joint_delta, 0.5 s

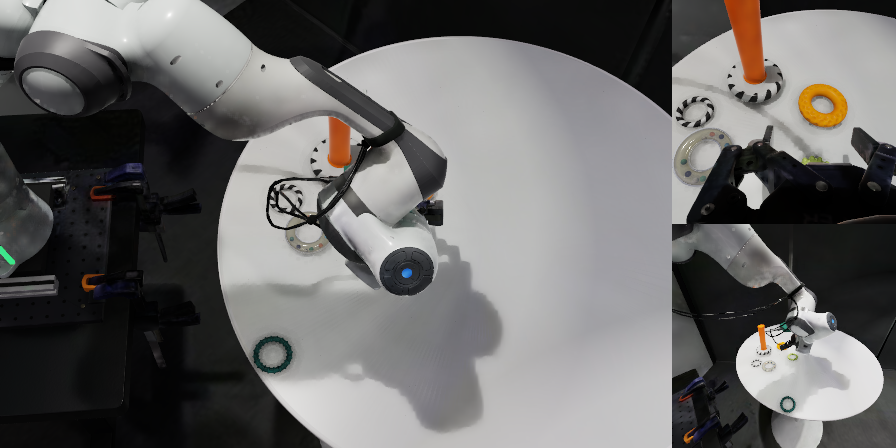R joints -13 43 -6 -95 56 111 41, 642 -35 81, 7 73 -68, 100 -5 5, 88. Camera 494 -744 1210, 4 51 -86, 100 -8 0

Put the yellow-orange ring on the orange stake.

R499576532561555540553500
